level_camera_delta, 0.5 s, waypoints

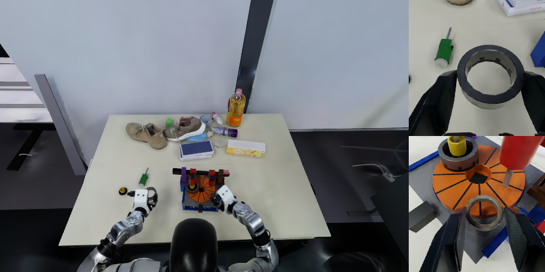R 73 866 400, -62 51 60, 70 1 71, 34. L -209 861 406, 9 44 89, 100 0 -10, 56. Camera 987, 2 75 66, 100 -3 0

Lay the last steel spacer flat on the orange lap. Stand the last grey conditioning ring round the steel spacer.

R472500506501499500466 L513501498499503500459
